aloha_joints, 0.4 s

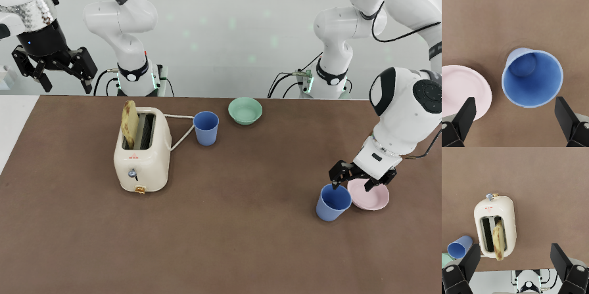R joints 5 -4 -4 -91 1 88 7, 532 -378 386, 4 3 -100, -8 -100 -3, 87. L joints 3 14 -17 -103 -1 119 -8, 621 296 132, 1 -10 -99, -1 -99 10, 87. Camera 1039 -49 884, -59 0 -81, -1 100 1
[0.054, 0.246, -0.292, -1.803, -0.026, 2.079, -0.147, 0.99, 0.081, -0.075, -0.064, -1.583, 0.019, 1.536, 0.119, 1.00]

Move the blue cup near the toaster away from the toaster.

[0.018, 0.121, -0.359, -1.920, -0.022, 2.078, -0.065, 1.00, 0.081, -0.075, -0.064, -1.583, 0.019, 1.536, 0.119, 1.00]
